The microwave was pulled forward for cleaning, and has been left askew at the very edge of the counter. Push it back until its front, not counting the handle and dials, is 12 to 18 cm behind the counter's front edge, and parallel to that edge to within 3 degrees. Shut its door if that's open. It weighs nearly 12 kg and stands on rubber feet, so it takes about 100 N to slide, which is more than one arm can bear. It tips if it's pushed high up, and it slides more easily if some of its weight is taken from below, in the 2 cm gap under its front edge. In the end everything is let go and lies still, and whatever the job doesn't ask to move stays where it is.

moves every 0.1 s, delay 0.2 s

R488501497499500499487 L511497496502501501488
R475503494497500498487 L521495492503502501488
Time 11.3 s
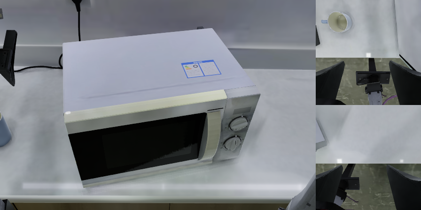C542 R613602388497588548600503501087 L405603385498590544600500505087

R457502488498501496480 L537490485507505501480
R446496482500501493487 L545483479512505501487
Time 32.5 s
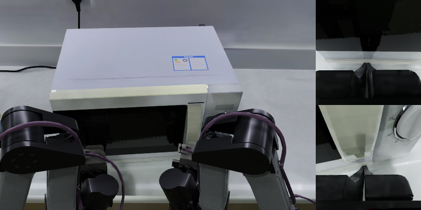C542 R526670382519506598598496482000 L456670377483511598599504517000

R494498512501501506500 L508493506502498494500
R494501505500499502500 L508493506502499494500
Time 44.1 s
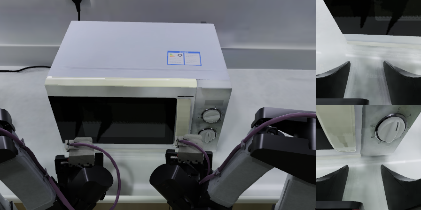C542 R524661376510514598599494490074 L447664374481519596598509517075

R496514490495494505500 L508495494499504492500
R499519494494495499500 L505501497499502496500
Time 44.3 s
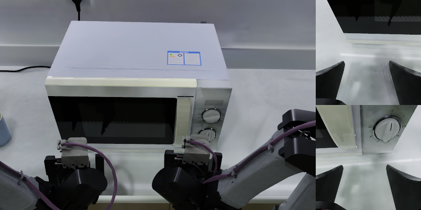C542 R524658373507516599600501493086 L448661372487521597599503513087

R501519494494496496500 L504501498500502497500
R501518494495496496500 L504500499
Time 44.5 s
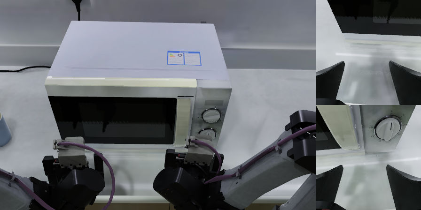C542 R523658373506516599600504494086 L448662371488521597599502512087

R500517495495496496500 L503501499
R500516495495496496500 L502501498
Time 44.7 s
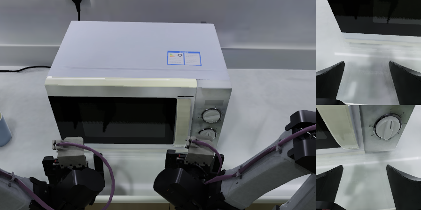C542 R523659373506517598600504493086 L449661371488521597599499512087

R500516495495496495500 L502501498
R500516495495495495500 L502501498
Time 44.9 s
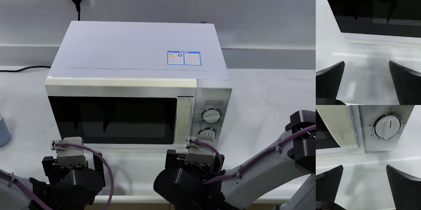C542 R523659373506517598600504493086 L449661371489521597599498512087

R499516495495495495500 L502501498
R500516495495495494500 L502501498
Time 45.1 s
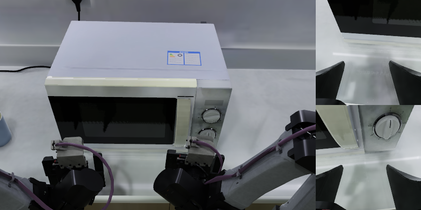C542 R523659373506517598600505493086 L449661371489521597599498512087

R501517495495496494500 L502501499
R501517495495496494500 L502501499
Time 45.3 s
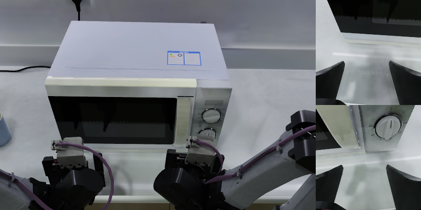C542 R523659373505517598600506493086 L449661371489521597599498512087

R501517495495496494500 L502501499
R501517495495496494500 L502501499
R501517495495496494500 L502501499
R501517495495496494500 L502501499
R501517495495496494500 L501501499
R501517495495496494500
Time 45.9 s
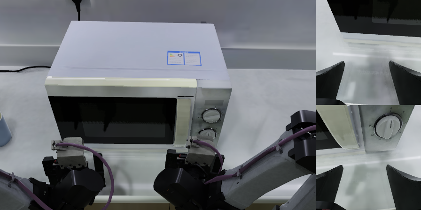C542 R523659373506517598600506493086 L449661371489521597599499511087

R501515495496496494500
R502513496497497495500
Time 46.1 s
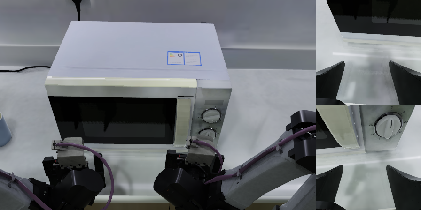C542 R523659373505518598600505495086 L449662371490521597599499511087

R502509498498498496500
R501506499499499497500
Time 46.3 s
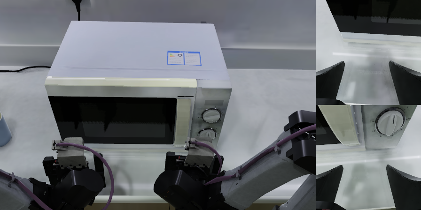C542 R523661372503519598600503496086 L449662371490521597599499511087

R501505499499499497500
R501505499499499497500
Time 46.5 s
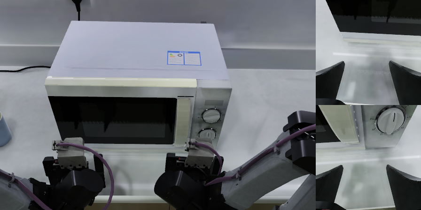C542 R523661372503520598600503496086 L449662371490521597599499511087

R501505499499499497500
R502505499499499497500
R502505499499499497500
R502505499499499497500
R502504499499500497500
R502504499500500497500
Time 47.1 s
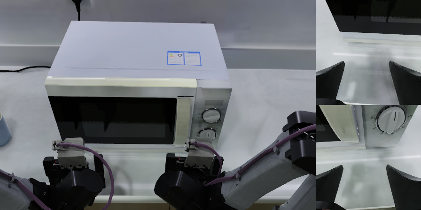C542 R523662372503520598600503497086 L449662371490521597599500510087

R501503500
R500502500
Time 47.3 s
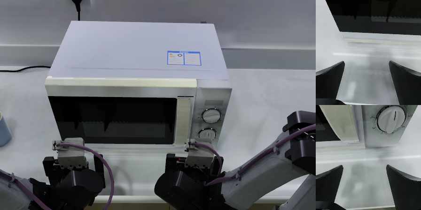C542 R523662372503520598600502497086 L449662371490521597599500510087

R501502500
R502502500
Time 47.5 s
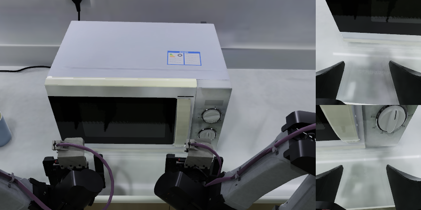C542 R523662372503520598600502497086 L449662371490521597599499510087

R502502499
R502502499
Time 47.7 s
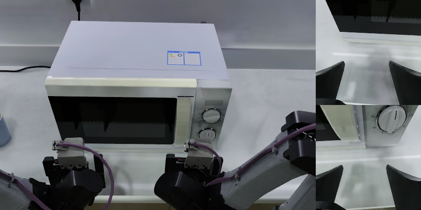C542 R523662372503520598600502497086 L449662371490521597599499510087

done
